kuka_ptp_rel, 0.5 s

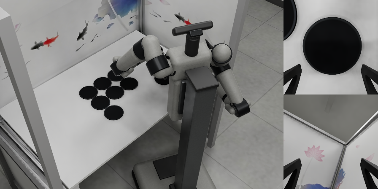R joints 54 28 11 -140 -3 -77 -3, 253 -161 362, 35 35 87, 8 -94 34, 90. L joints -34 26 -64 -105 15 68 -23, 419 -16 53, 7 -25 -97, -96 -29 0, 89. Torso joints 640. Base. Camera -1100 604 1573, 66 -22 -72, -31 -95 0

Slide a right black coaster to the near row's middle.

R: GRIP(89.1)
L: PTP_REL {A1 -0.71, A2 -11.10, A3 -1.24, A4 11.11, A5 -3.35, A6 -0.77, A7 -2.32}
L: GRIP(89.2)
